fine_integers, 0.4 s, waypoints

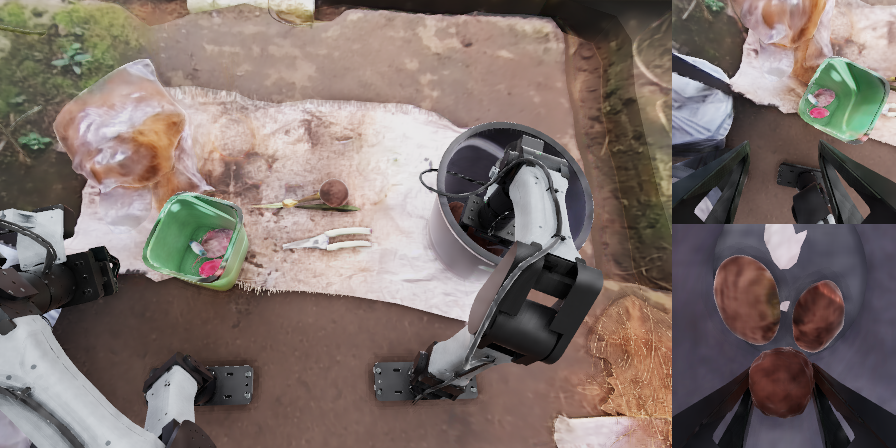R 274 -336 91, -9 3 -100, -41 -91 1, 55. L 173 331 266, 44 9 -89, 21 -98 1, 73. Camera 22 -28 850, 35 -3 -94, -2 -100 2
27369,-33577,9073,-30570,6535,1533,5486,17274,33130,26625,-29962,-3263,-7130,7333

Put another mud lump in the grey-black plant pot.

26134,-33598,6155,-30464,6509,2064,2048,17299,33079,26611,-30054,-3030,-7155,7261
